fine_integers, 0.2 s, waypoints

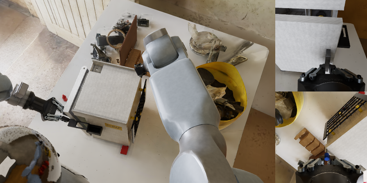R 499 -5 326, 30 34 -89, -83 55 -6, 13. L 295 178 106, 21 -82 -54, -97 -26 1, 12. Camera 43 -229 1156, 40 22 -89, 47 -88 0
49890,-494,32592,-12926,23614,2275,1267,29496,17827,10649,18546,-14115,10077,1222

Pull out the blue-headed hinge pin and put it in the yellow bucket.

50548,-2584,31636,-12748,23861,1910,0,29478,17521,11696,18383,-14162,10192,0
